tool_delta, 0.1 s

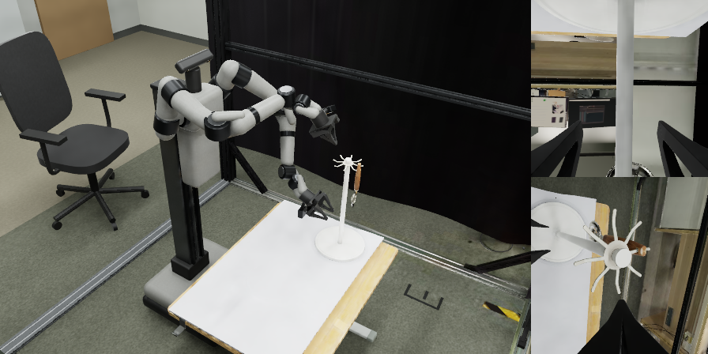R 256 892 1533, 56 82 -9, 75 -55 -37, 0. L 260 1247 1554, 77 44 -46, 50 1 86, 59. Camera 1393, 0 56 83, 100 0 0

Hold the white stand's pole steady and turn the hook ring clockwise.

R497500497501500501500 L502503494499499500501
